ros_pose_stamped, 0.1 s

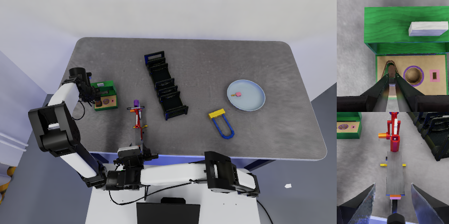R 134 157 119, 85 13 -51, 15 -99 0, 42. L 388 399 73, 38 7 -92, 19 -98 0, 8. Camera -87 15 852, 46 2 -89, 3 -100 -1
right_pose: {position: {x: 0.1344, y: 0.1566, z: 0.1186}, orientation: {x: -0.867, y: -0.065, z: -0.493, w: 0.036}}
right_gripper: {position: 0.0417}
left_pose: {position: {x: 0.3879, y: 0.3994, z: 0.0733}, orientation: {x: -0.976, y: -0.092, z: -0.197, w: 0.018}}
left_gripper: {position: 0.0076}

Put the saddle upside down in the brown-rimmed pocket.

right_pose: {position: {x: 0.1354, y: 0.1554, z: 0.1206}, orientation: {x: -0.863, y: -0.061, z: -0.500, w: 0.033}}
right_gripper: {position: 0.0420}
left_pose: {position: {x: 0.3885, y: 0.4009, z: 0.0742}, orientation: {x: -0.975, y: -0.096, z: -0.197, w: 0.021}}
left_gripper: {position: 0.0000}
